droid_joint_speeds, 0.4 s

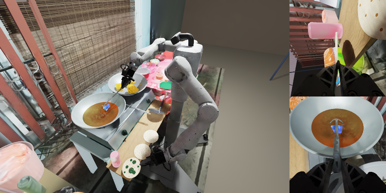R joints -7 -69 -5 -97 88 42 -7, 419 178 487, 22 63 -75, 94 -34 -1, 16. L joints 147 -73 -112 -73 43 -8 44, 65 578 257, 77 59 -24, -19 -15 -97, 3. Camera -119 907 1103, 33 -71 -62, -91 -42 0

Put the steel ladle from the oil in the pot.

[0.11, 0.00, -0.04, -0.02, 0.10, -0.01, -0.01, 1.00, 0.00, 0.00, 0.00, 0.00, 0.00, 0.00, 0.00, 1.00]
